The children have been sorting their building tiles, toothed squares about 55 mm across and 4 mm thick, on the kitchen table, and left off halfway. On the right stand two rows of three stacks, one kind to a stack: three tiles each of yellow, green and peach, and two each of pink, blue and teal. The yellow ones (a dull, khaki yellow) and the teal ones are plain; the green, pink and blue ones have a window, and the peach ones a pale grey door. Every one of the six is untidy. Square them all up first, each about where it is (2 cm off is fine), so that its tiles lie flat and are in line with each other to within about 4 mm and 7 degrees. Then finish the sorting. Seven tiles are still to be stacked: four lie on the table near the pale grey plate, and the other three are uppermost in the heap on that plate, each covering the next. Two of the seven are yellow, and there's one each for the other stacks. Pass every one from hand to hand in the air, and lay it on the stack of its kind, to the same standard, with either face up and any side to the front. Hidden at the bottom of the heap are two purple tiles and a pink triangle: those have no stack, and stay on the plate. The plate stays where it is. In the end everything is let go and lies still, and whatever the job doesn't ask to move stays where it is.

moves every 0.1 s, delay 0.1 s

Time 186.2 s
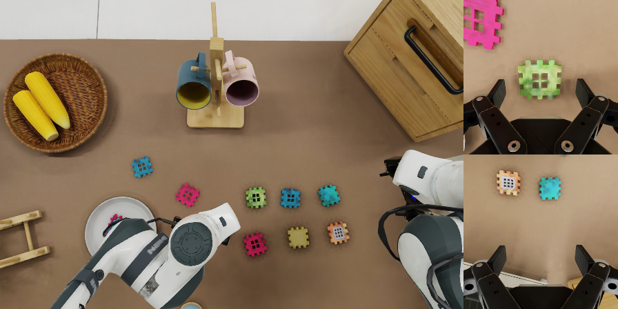C582 R591685254498600500470499595087e595586138 L482726233498600499595502469087e424591158

L499506500
L499505500
L499505500
L499505500
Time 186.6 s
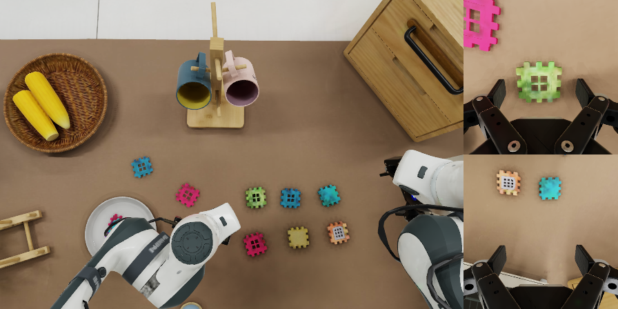C582 R591685254498600500470499595087e595586138 L482728232498600499595502469087e424592159

L499505500
L498506500
L498506500
L498506500
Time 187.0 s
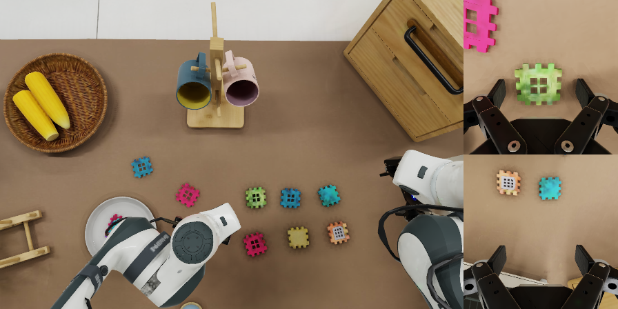C582 R591685254498600500470499595087e595586138 L482729232498600499595502469087e424592160

L498506500
L498507500
L500500500
hold
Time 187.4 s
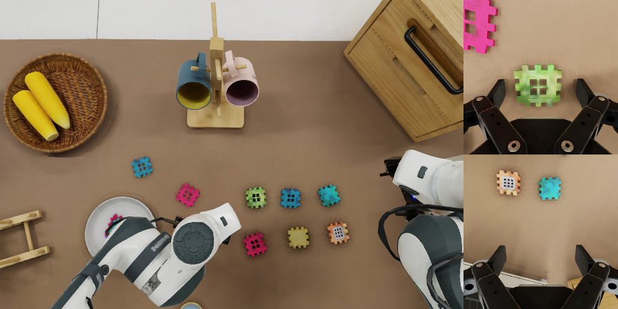C582 R591685254498600500470499595087e595586138 L482729233498600499595502469087e425592160

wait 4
L499497500
L498495500
L498492499
L497490499
L497491498
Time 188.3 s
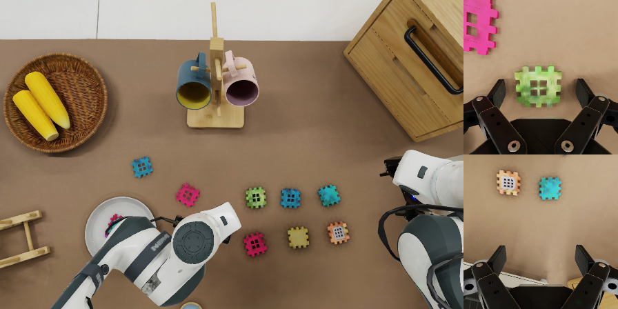C582 R591685254498600500470499595087e595586138 L483729233498600500595502470087e425592160

L496492497
L496492495
L495493495
L495493495
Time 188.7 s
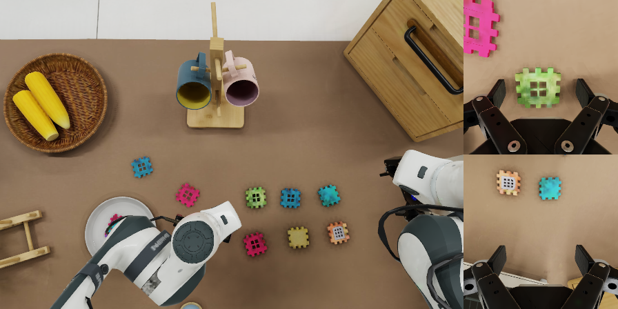C582 R591685254498600500470499595087e595586138 L483728234498600500595502470087e425592160

L495494494
L495495494
L495495494
L495495494
L495495494
L495495494
L496496495
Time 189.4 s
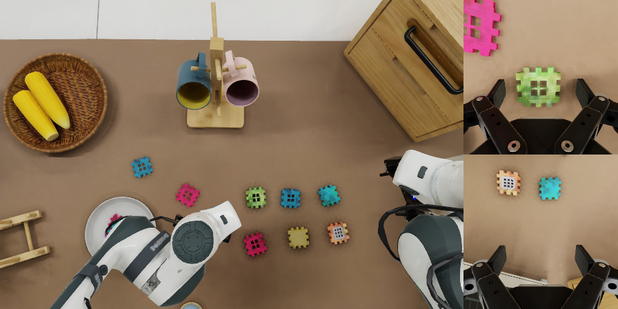C582 R591685254498600500470499595087e595586138 L483728234498600500595502470087e424592159

L497497496
L497499496
L498500497
L498501497
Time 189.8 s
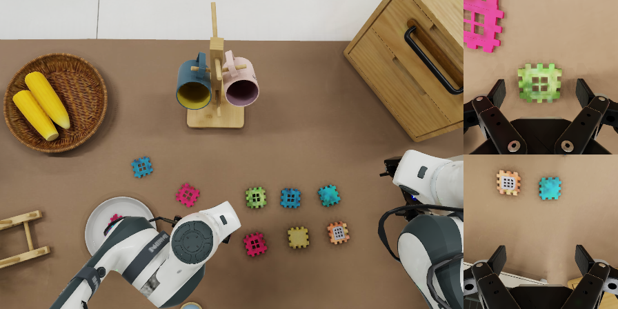C582 R591685254498600500470499595087e595586138 L482726233498600500596502471087e424592158

L498501497
L498501497
L498501497
L498501498
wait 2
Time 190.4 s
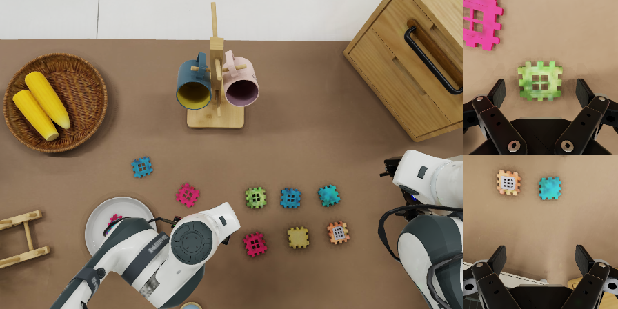C582 R591685254498600500470499595087e595586138 L482727233497600499595502470087e424592158

hold
hold
L500500500501500500460
L500500500501500500460
L500500500501500500460
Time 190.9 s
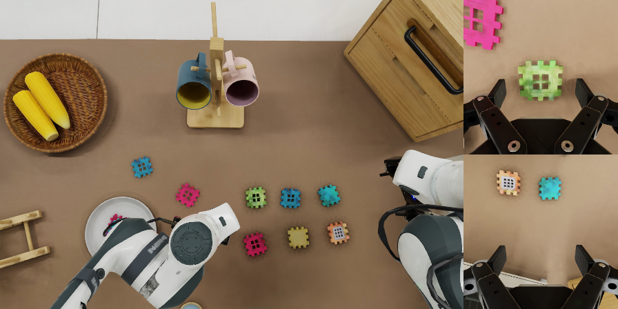C582 R591685254498600500470499595087e595586138 L482727232497600499595502469078e424592158

L500500501501500500472
L501500501501500500487
L501500501500500500490
L501501501500500500490
